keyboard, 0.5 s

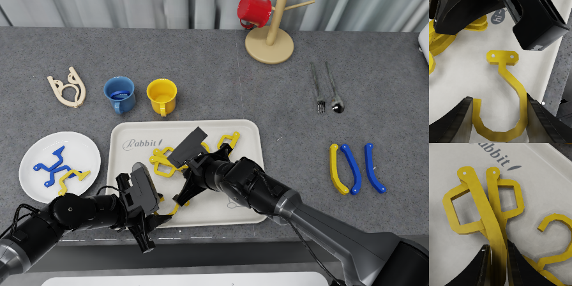R -20 687 282, -45 79 42, 64 -4 77, 12. L -78 691 193, 62 73 29, 43 0 -91, 46. Camera 745, 5 89 46, 100 -6 0

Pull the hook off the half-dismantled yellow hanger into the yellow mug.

R> x12 L> w1 x44
